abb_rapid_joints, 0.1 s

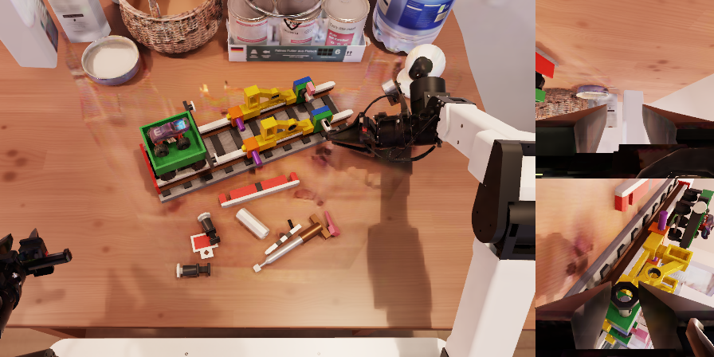R joints -2 130 90 -36 -62 0, 449 -147 65, 11 89 -44, -20 45 87, 25. L joints 13 23 26 -39 1 -1, 205 349 150, 79 20 -59, -25 97 0, 34. Camera 3 -4 784, 45 -2 -90, 2 -100 3
T_ROB_R: MoveAbsJ [-2.0,129.8,89.8,-35.5,-62.1,0.3], vmax, fine, tool0;
T_ROB_R: g_MoveTo 24.9;
T_ROB_L: MoveAbsJ [12.8,22.9,26.3,-39.0,0.9,-0.7], vmax, fine, tool0;
T_ROB_L: g_MoveTo 34.1;

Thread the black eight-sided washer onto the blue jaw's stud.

T_ROB_R: MoveAbsJ [-1.9,130.3,90.7,-35.8,-62.1,0.5], vmax, fine, tool0;
T_ROB_R: g_MoveTo 12.9;
T_ROB_L: MoveAbsJ [12.7,22.9,26.2,-38.9,0.8,-0.7], vmax, fine, tool0;
T_ROB_L: g_MoveTo 33.5;
